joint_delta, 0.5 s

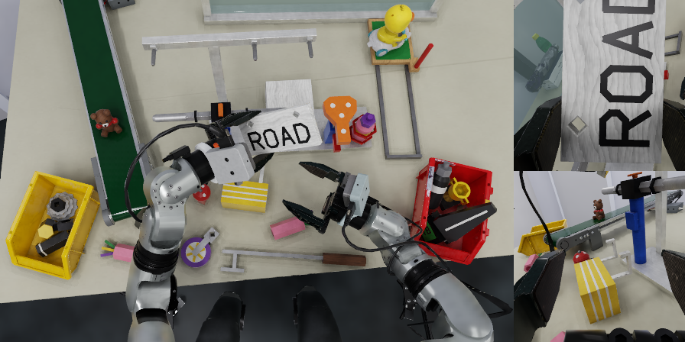R joints -36 -60 56 7 82 -28 42, 321 -59 116, 43 89 14, 89 -41 -19, 76. L joints -54 22 -7 -7 10 27 -59, 379 2 208, 54 -81 -23, -75 -34 -57, 62. Camera 138 14 821, 28 0 -96, -2 -100 0

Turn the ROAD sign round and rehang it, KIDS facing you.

R459587470597677624771501 L620447616527303584378489
